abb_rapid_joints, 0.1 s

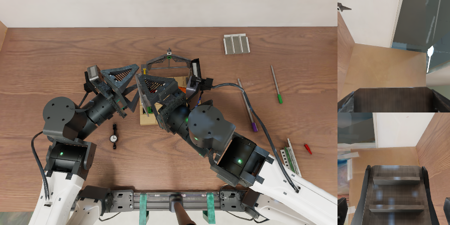R joints 58 69 60 -1 11 92, 264 75 359, 70 69 -17, -12 -11 -99, 91. L joints -10 52 40 12 38 -101, 304 107 349, 70 -71 0, 12 12 98, 66. Camera 62 32 784, 33 -1 -94, 0 -100 0
T_ROB_R: MoveAbsJ [58.1,69.3,60.3,-0.8,10.7,92.0], vmax, fine, tool0;
T_ROB_R: g_MoveTo 91.1;
T_ROB_L: MoveAbsJ [-10.1,51.9,40.2,12.2,37.9,-100.6], vmax, fine, tool0;
T_ROB_L: g_MoveTo 66.2;

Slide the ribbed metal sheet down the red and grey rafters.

T_ROB_R: g_MoveTo 87.3;
T_ROB_L: g_MoveTo 25.5;
